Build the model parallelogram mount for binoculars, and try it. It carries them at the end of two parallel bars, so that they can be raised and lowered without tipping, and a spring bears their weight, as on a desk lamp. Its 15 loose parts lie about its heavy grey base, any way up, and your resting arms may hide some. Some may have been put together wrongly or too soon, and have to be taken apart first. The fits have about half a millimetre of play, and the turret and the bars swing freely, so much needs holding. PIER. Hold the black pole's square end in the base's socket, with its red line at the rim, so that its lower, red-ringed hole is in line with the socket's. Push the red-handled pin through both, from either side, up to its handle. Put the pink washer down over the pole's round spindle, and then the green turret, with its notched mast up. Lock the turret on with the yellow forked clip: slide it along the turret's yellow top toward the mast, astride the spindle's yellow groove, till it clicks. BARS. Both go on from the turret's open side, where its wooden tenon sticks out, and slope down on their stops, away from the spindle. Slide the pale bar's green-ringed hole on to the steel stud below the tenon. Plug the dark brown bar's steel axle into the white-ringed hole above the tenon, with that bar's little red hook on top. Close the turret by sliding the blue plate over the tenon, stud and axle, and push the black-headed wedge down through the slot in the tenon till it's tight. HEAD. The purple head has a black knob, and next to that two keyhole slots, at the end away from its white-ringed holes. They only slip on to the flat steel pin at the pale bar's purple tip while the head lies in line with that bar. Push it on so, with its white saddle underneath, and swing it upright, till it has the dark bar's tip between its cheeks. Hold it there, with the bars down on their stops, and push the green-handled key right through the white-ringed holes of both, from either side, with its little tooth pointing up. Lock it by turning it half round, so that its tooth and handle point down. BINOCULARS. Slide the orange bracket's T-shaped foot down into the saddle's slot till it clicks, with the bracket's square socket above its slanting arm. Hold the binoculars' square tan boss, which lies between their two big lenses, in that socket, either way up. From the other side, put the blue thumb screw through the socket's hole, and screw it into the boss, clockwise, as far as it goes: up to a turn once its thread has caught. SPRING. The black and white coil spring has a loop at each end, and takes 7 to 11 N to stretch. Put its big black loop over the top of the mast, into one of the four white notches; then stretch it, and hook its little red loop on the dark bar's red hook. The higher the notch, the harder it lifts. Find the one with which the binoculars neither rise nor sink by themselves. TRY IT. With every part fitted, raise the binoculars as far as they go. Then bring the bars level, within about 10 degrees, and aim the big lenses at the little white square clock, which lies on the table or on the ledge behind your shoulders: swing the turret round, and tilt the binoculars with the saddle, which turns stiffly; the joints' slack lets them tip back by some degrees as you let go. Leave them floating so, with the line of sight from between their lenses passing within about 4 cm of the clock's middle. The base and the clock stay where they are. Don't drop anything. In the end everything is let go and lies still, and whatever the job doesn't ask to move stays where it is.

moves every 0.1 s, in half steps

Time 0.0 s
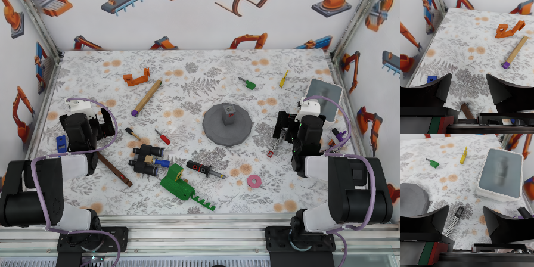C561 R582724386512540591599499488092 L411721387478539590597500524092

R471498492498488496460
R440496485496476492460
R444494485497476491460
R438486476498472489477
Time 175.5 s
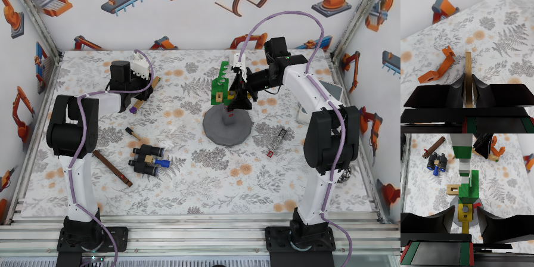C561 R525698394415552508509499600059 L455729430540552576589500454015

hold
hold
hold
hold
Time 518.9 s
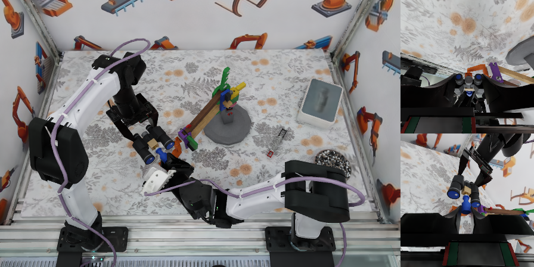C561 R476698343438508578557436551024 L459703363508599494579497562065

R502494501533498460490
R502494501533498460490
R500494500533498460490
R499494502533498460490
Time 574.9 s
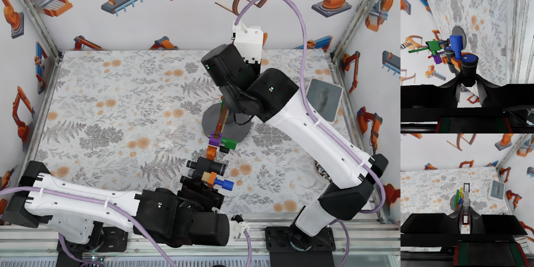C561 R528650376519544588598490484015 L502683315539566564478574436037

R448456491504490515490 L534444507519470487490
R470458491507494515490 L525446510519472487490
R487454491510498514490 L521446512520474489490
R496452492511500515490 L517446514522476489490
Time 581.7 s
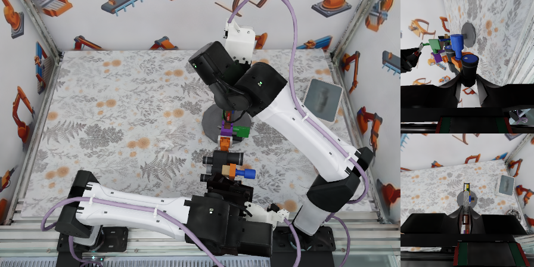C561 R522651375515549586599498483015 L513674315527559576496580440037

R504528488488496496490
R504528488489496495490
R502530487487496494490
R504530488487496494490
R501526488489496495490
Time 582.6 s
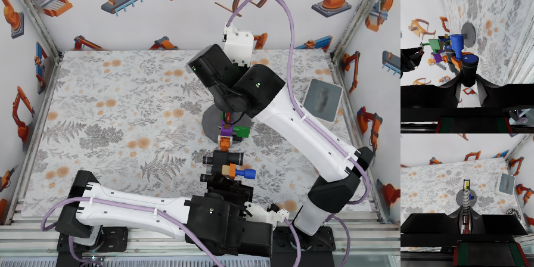C561 R522654374515552584599497484016 L513674315527559576496580440037

R502504494
R501502496
hold
hold
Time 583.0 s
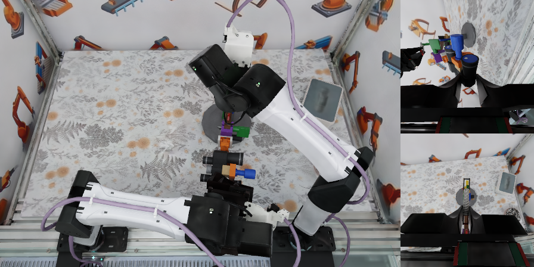C561 R522655374515553584599496485015 L513674315527559576496580440037

hold
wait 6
R502498497497500500490
R503498492
R502496494499502504490
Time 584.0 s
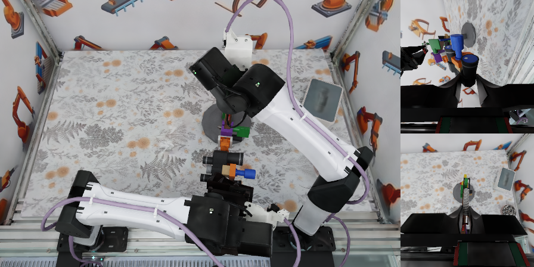C561 R524658371515559580599492487015 L513674315527559576496580440037

R495476507509506511490
R495468514515506513490
R495464514516506511490
R495464514516504511490
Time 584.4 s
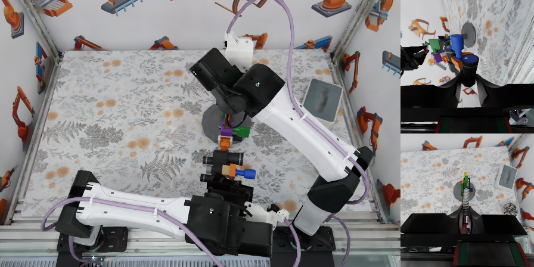C561 R524659370515560578599493487015 L513674315527559576496580440037

R495464514518504510490
R497464515516504509490
R497464515516504509490
R497464515516504509490
R497464515516504509490
R497464515516504509490
R498468513514504508490
R499474512513504506490
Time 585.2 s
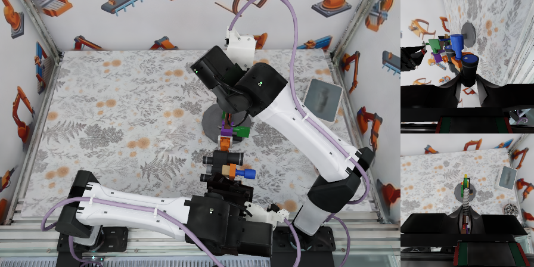C561 R524656370514559580599495486015 L513674315527559576496580440037

R499484509509502504490
R497486508509502504490
R498488506507502505490
R498492503
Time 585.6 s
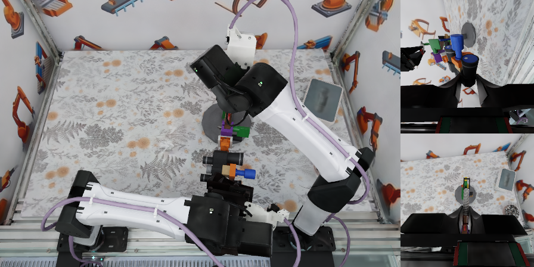C561 R523655371515556581599496484015 L513674315527559576496580440037

R498496499
hold
hold
hold
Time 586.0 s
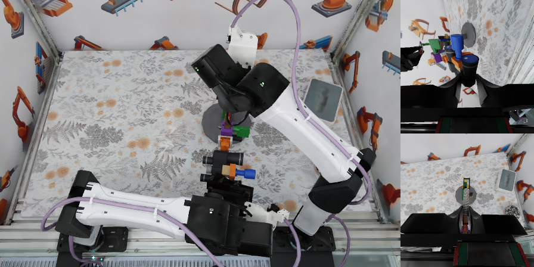C561 R524654371515555582599498484015 L513674315527559576496580440037

R498504499
R497506500
R497506500
R497506500
R497506500
R496504499
R494504501
R494504501
R494504501
R494508501
R494514501
R494512501
R494512501
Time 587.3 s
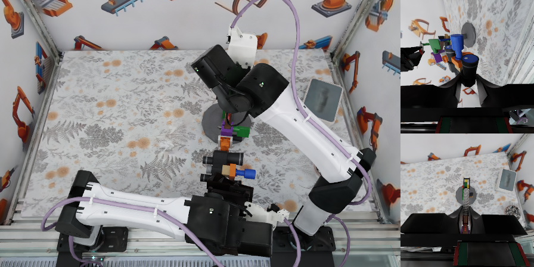C561 R523654372515555582599498484015 L513674315527559576496580440037

R496508499
R496508499
R496508499
R496508499
R496508499
R497508500
R498508499
R498506499
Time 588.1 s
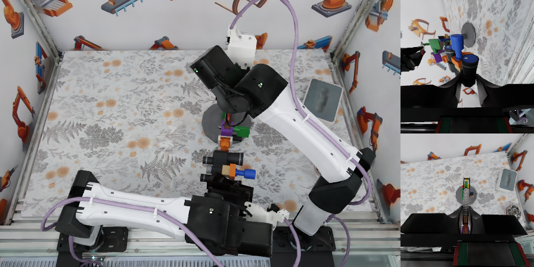C561 R523655372515556582599498484015 L513674315527559576496580440037

hold
hold
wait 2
R498512499493500503490
R498524496487500505490
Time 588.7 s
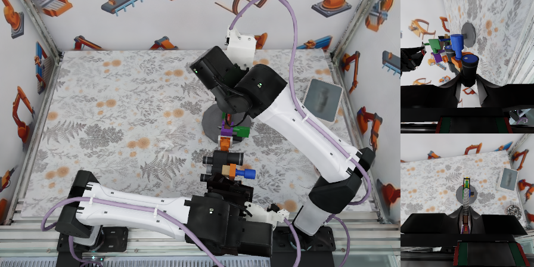C561 R522656371513557581599499485015 L513674315527559576496580440037

R498522496488500504490
R501524496487500501490
R504526498487500498490
R504528498484500499490
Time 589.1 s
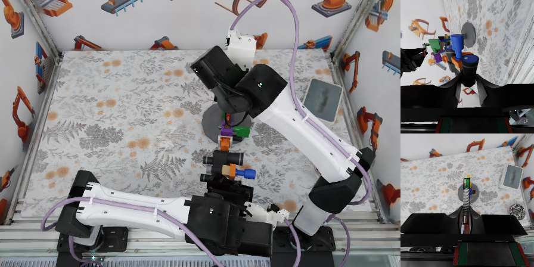C561 R521657371511559580599501485015 L513674315527559576496580440037

R504532498482500497490
R502534497481498496490
R503534500481498496490
R503534500481500496490
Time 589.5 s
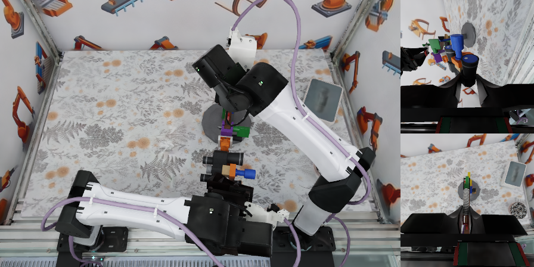C561 R522659370510563577599502485015 L513674315527559576496580440037

R502534501481500496490
R502532501481500496490
R502528501482500497490
R502524504484500499490
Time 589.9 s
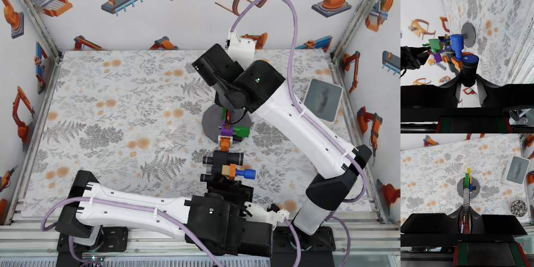C561 R522662370510567574599501485015 L513674315527559576496580440037

R504520505487502498490
R504516505490502498490
R504514505491502496490
R505512503492502497490
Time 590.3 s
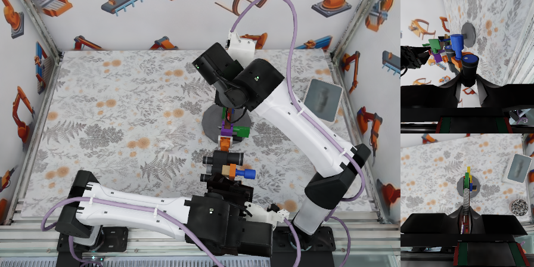C561 R522663371510568572599501485015 L513674315527559576496580440037

R505510503492502497490
R505510503492500497490
R505510503492500497490
R503510502493500495490
R503506500
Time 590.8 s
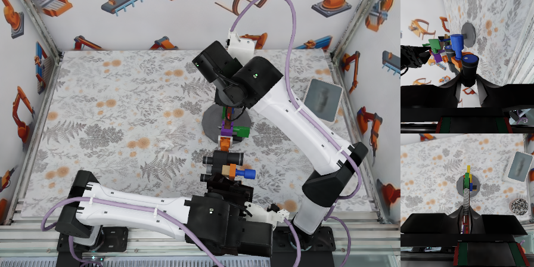C561 R522664371510570570599501485015 L513674315527559576496580440037

R503502500
hold
hold
hold
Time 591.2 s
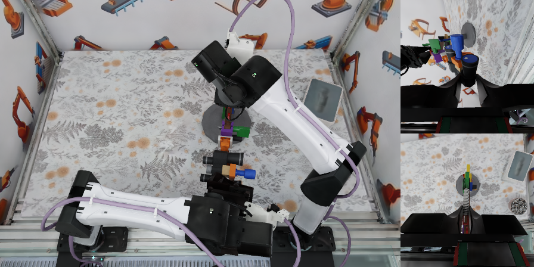C561 R522664371511571570599500485015 L513674315527559576496580440037

hold
R502498490498500499490
R503498482498498499490
R502498480
R498496479503496500490
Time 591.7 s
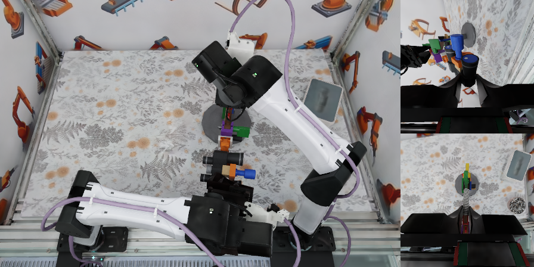C561 R522664370512572569599498485015 L513674315527559576496580440037

R496492478509496501490
R498492479512496501490
R499488480513496502490
R498486482512496504490
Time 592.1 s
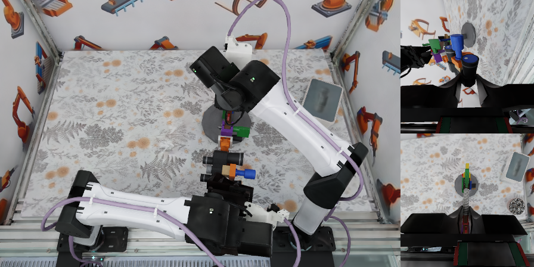C561 R522665369513569571599497486015 L513674315527559576496580440037

R498484482512496504490
R498482482512496504490 L499502502
R498480482511496505490 L499502504
R498480482513496506490 L498502503
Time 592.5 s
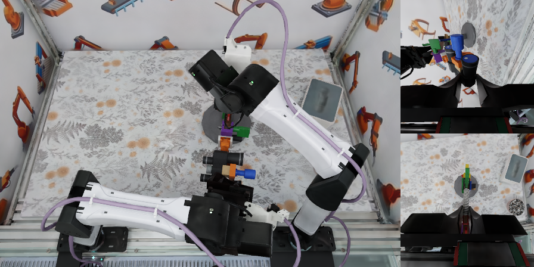C561 R522666369513568573599496486015 L513674315527559576496580440037

R498478482513496506490 L498502503
R498478482513496506490 L496502502
R499476484511496505490 L496502502
R499482484509496504490 L496502502
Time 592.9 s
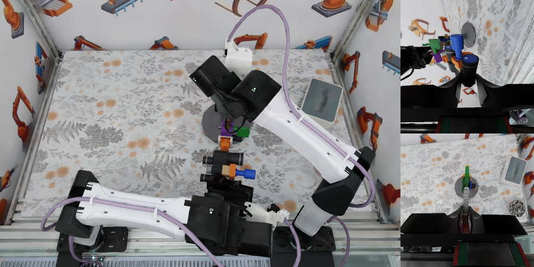C561 R522665368512564575599497486015 L513674315527559576496580440037

R499488484508496503490 L496502502
R500492490506498502490
R500492490
R500492490 L498496503
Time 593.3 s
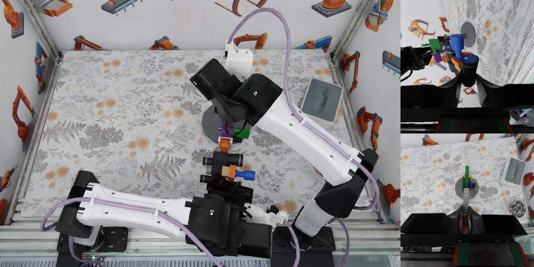C561 R522665367512563577599498487015 L513675315527559576495580440037

R500490490 L498496503
R500490490 L498496503
R500490490 L498496503
R499490492 L498496503
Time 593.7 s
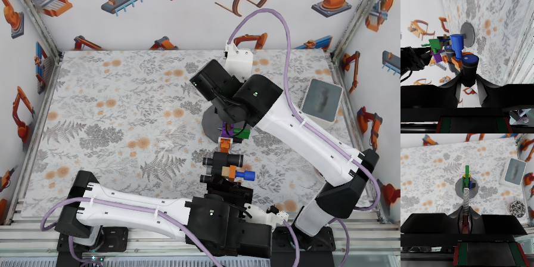C561 R522665367512563577599498487015 L513676315527559576495580440037

R500492493 L499494504
R499492494 L499494504
R499492494 L499494504
R499492494 L499494504
R499492494 L499494504
R499492494 L499494504
R499492494 L499494504
R499492494 L499494504
R499492494 L499496504
R499492494 L499496504
R499492494 L500496503
R499492494 L499496504
R499492494 L499496504
R499492494 L500496503
R499492494 L499496502
R499492494 L499496502
R499492494 L499496502
R499492494 L499496502
R498490496503498502490 L498498506502498501490
R496486495508498503490 L497498508503496502490
R496486495508498503490 L497498508
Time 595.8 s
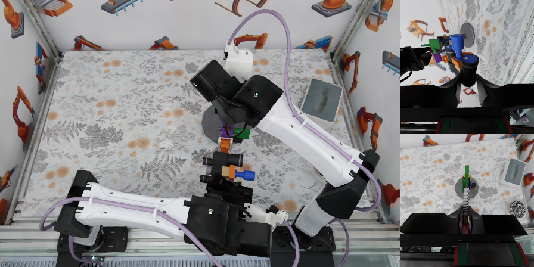C561 R522665367512562578599498487015 L513675315527560576495579439037

R496486492509496504490 L500498507
R497486491508496503490 L500500507
R495486489508496503490 L500500507
R495488489508496503490 L500500507
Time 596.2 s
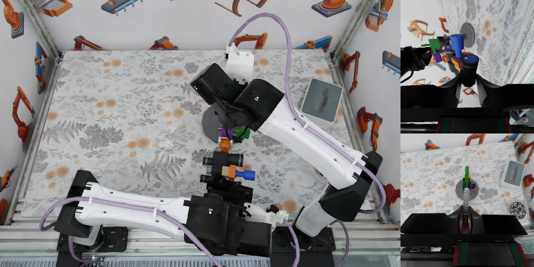C561 R522664367512559580599499487015 L513675315527560576495579439037

R495488487508494503490 L498500506
R493488485506494502490 L498502506
R494490484504492501490 L498502506
R494494481503492500490 L499504504
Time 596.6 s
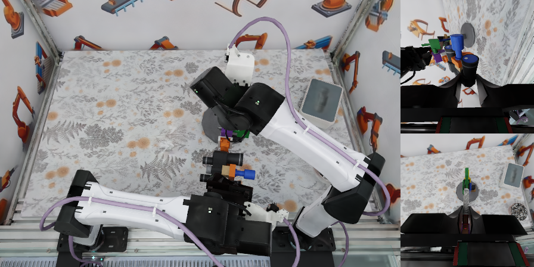C561 R522664367512556582599500486015 L513675315527559576496579439037

R494496477502490501490 L499504504
R494496477498490499490 L499504504
R495498479496490499490 L499504504
R495498479496490499490 L499504504
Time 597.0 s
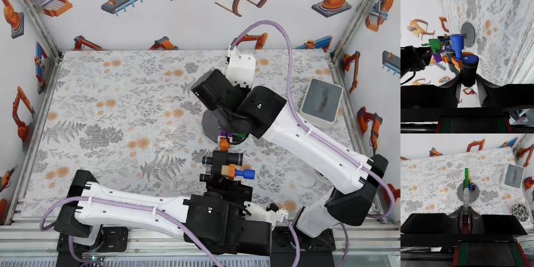C561 R522663366511554584599501487015 L513674315527559576496579439037

R497500481495492497490 L500504503
R494504484495492497490 L500506503
R495508487493492495490 L502508501
R495508487493492495490 L502510501
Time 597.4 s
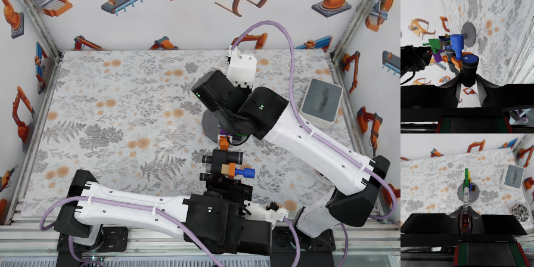C561 R522662366510553584599502487015 L513674316527559576496580440037

R495508487493492495490 L502510501
R495508487493492495490 L500508500
R495508487493492495490 L502508501
R495508487493492495490 L502508501
R495508487493492495490 L502508501
R495508487492492497490 L500508500
R495508487492492497490 L500508500
R495508482493494495490 L500508500
R498508479493494495490 L502508501
R497506476493494495490 L500508500
R494504477492494497490 L500508500
R492502477493494500490 L500508500
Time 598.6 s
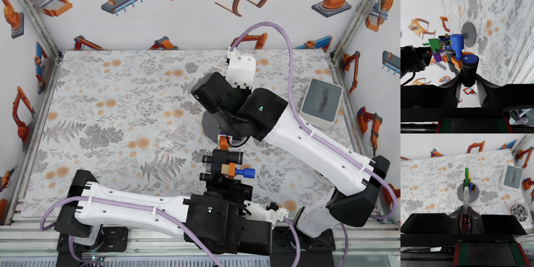C561 R522662365510553584599500488015 L513674316527558577497580440037

R489502478493492500490 L502508501
R491500481493494500490 L501512498
R491498484494494501490 L502514494
R492498487493496503490 L502514494
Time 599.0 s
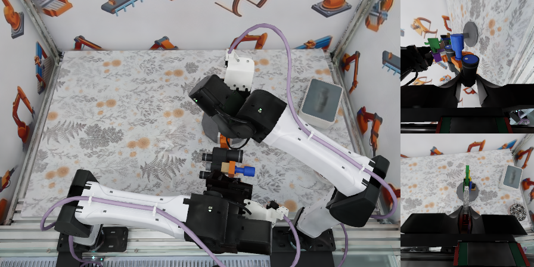C561 R522662364510553584599499488015 L513673317526557578497581442037

R492498487493496503490 L502514494
R492498487493496503490 L502514494
R492498487493496503490 L502514494
R492498487493494503490 L502514494
R492498487493494503490 L502514494
R492498487493494503490 L502514494
R492498487493494503490 L502514494
R492498487493494503490 L502514494
R492498487493494503490 L502514494
R492498487493494503490 L502514494
R491500489495494504490 L502514494
R488502489495496504490 L502514494
R489506488493494503490 L502514494
R491510484493494500490 L502514494
R491510484493494500490 L502514494
R493510485493494500490 L502514494
R491510484493494500490 L502514494
R491510484493494500490 L502514494
R493510485493494500490 L502514494
R493510485493494500490 L502514494
R491510484493494500490 L502514494
R491510484493494500490 L502514494
R491510484493494500490 L502514494
R491510484493494500490 L502514494
R491510484493494500490 L502514494
R491510484492494501490 L502514494
R491510484493494500490 L502514494
R489512488493494503490 L502514494
R488512489493494503490 L502514494
R490516490493494503490 L502514494
R490518490493494500490 L502514494
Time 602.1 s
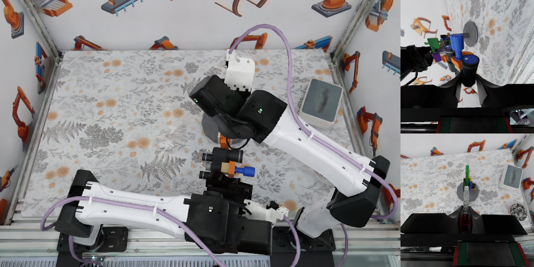C561 R522662363510553584599500488015 L513673317526557578497581442037

R490518490493494500490 L502514494
R490518490493494500490 L502514494
R490516490493494500490 L502514494
R490516490491494499490 L502514494
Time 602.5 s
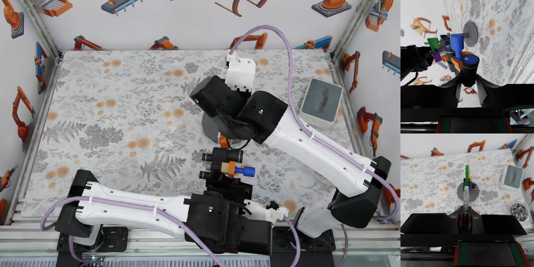C561 R522662363510553584599501488015 L513673317526557578497581442037

R490516490491494499490 L502512494
R490516490491494499490 L502512494
R490516490491494499490 L502512494
R490516490491494499490 L502514494
R490516490491494499490 L502514494
R490516490491494499490 L502512494
R490516490491494499490 L502514494
R490516490491494499490 L502514494
R490516490491494499490 L502514494
R489518492493494500490 L502512494
R486518495493494500490 L502512494
R488522496493494500490 L502514494
R491524496491494499490 L502512494
R491524496491494499490 L502512494
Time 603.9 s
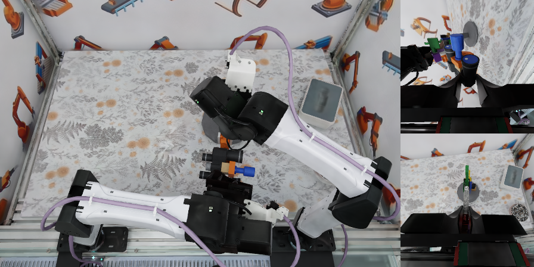C561 R522663364510552585599501488015 L513673317526557578497581442037

R491522496491494499490 L502514494
R491522496490494498490 L502512494
R489522495490494498490 L502514494
R489522495490494498490 L502512494
R491522496490494498490 L502512494
R491522496490494498490 L502512494
R491520496491494499490 L502512494
R491520496492496497490 L502512494
R491520496492496497490 L502512494
R491520496492496497490 L502512494
R492520497492496497490 L502512494
R492520497492496497490 L502512494
R491520496492496497490 L502512494
R491520496492496497490 L502512494
R491520496492496497490 L502512494
R490520500492494497490 L502512494
R489520505492494497490 L502512494
R493522507492494497490 L502514494
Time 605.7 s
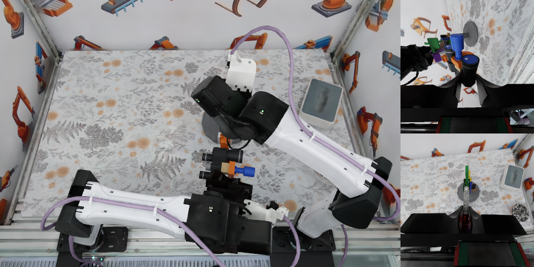C561 R522663364509552585599501488015 L513673317526557578497581442037

R495522507492496497490 L502512494
R495522504492496497490 L502512494
R494522501492496497490 L502512494
R494520498493496495490 L502512494
